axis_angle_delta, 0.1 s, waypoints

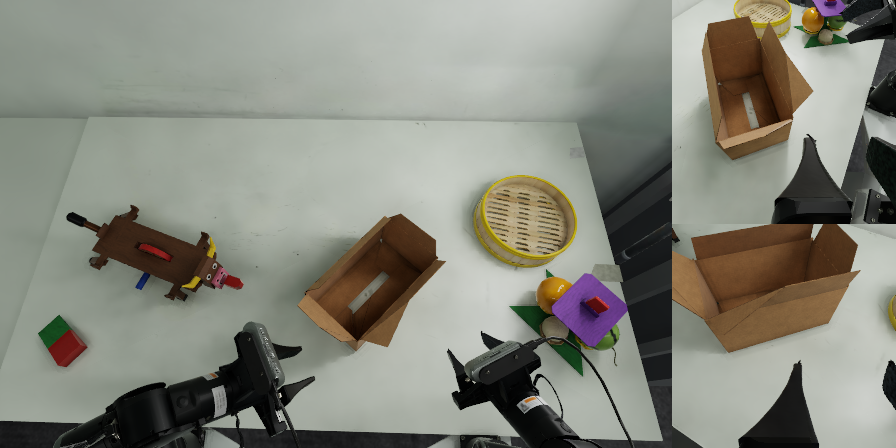R 173 -232 220, 70 32 -64, 45 -89 5, 60. L 132 46 284, 34 -71 -62, -89 -45 4, 42. Camera 62 -21 943, 42 2 -91, 2 -100 -2

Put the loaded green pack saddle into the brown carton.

right position: -0.3 -0.7 1.8; rotation: 0.23 0.06 -0.97 5.0; gripper: 6.0
left position: 0.0 -0.2 1.3; rotation: -0.84 -0.50 -0.20 2.8; gripper: 4.0
